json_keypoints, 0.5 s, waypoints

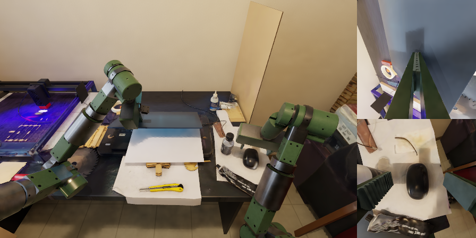R 549 -285 69, 41 -16 -90, -35 -94 1, 86. L 662 158 117, 40 -1 -92, -92 0 -40, 0. Base. Head 0 40. Camera 137 -1 559, 77 0 -64, -1 -100 0
{"right": {"points": [500.0, -265.4, 176.8, 567.4, -235.1, 68.4, 530.3, -334.4, 69.5]}, "left": {"points": [614.5, 158.5, 226.8, 653.3, 157.7, 112.8, 671.6, 157.6, 120.8]}, "base": [0.0, 0.0, 0.000], "head": [0.000, 0.697]}

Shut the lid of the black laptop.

{"right": {"points": [501.0, -265.9, 177.0, 567.5, -235.3, 68.0, 530.5, -334.6, 69.2]}, "left": {"points": [613.8, 158.0, 203.5, 648.2, 157.6, 88.1, 666.8, 157.7, 95.4]}, "base": [-0.2, -0.1, 0.000]}
